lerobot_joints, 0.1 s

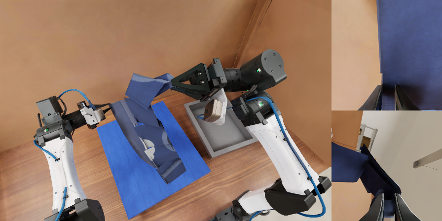R joints 9 85 111 4 -71 -82, 277 -50 631, 14 97 17, -37 -11 92, 11. L joints 3 122 130 -48 72 85, 501 118 377, 29 -94 -19, -70 -8 -71, 14. Camera 30 85 905, 55 -25 -80, -41 -91 0
{"right_j1.pos": 8.7, "right_j2.pos": 84.5, "right_j3.pos": 111.0, "right_j4.pos": 4.2, "right_j5.pos": -70.9, "right_j6.pos": -81.8, "right_grip.pos": 12, "left_j1.pos": 2.5, "left_j2.pos": 122.4, "left_j3.pos": 130.3, "left_j4.pos": -47.9, "left_j5.pos": 71.6, "left_j6.pos": 84.9, "left_grip.pos": 15}

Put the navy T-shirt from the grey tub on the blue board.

{"right_j1.pos": 8.7, "right_j2.pos": 84.5, "right_j3.pos": 111.1, "right_j4.pos": 4.2, "right_j5.pos": -70.9, "right_j6.pos": -81.8, "right_grip.pos": 0, "left_j1.pos": 2.5, "left_j2.pos": 122.5, "left_j3.pos": 129.6, "left_j4.pos": -47.2, "left_j5.pos": 71.6, "left_j6.pos": 84.4, "left_grip.pos": 14}
